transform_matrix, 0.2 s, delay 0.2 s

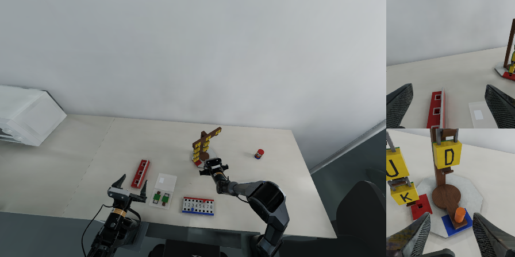R 371 -63 76, 80 25 -54, 32 -95 4, 57. L 177 294 212, 98 -8 -17, -10 -98 -15, 100. Camera -56 18 917, 63 4 -78, 10 -100 2
right matrix: 0.498 0.324 0.804 0.371 0.207 -0.945 0.252 -0.063 0.842 0.041 -0.538 0.076; gripper: 0.057
left matrix: 0.157 -0.102 0.982 0.177 -0.160 -0.984 -0.076 0.294 0.974 -0.146 -0.171 0.212; gripper: 0.100

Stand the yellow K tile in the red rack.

right matrix: 0.255 0.621 0.741 0.369 0.288 -0.781 0.555 -0.019 0.923 0.072 -0.378 0.083; gripper: 0.058
left matrix: 0.157 -0.102 0.982 0.177 -0.160 -0.984 -0.076 0.294 0.975 -0.146 -0.171 0.212
